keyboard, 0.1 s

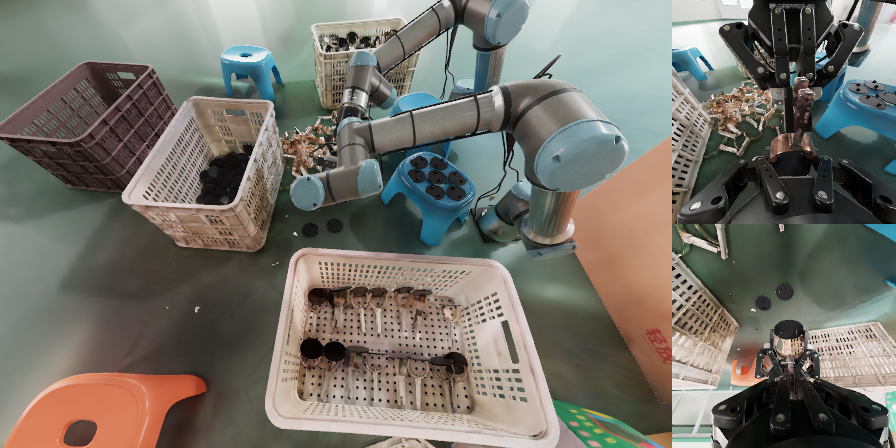R 10 537 534, -23 59 -77, 96 -1 -28, 9. L 10 625 533, 24 71 66, 94 0 -33, 64. Camera 837, 0 85 52, 100 0 0

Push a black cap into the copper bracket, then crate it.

R> f2 x9 L> x16
